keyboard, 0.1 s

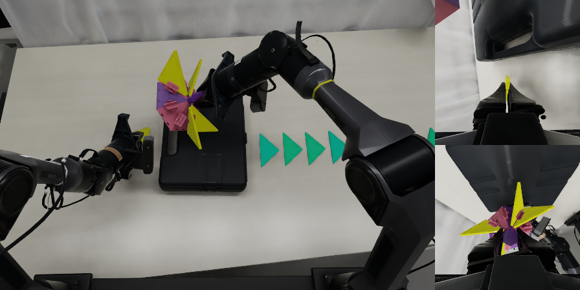R -9 570 396, -62 78 11, -15 2 -99, 26. L -172 716 374, 25 62 75, -6 78 -62, 4. Camera 762, 4 90 44, 100 -4 0

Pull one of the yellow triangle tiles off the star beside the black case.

R> x26 L> x4
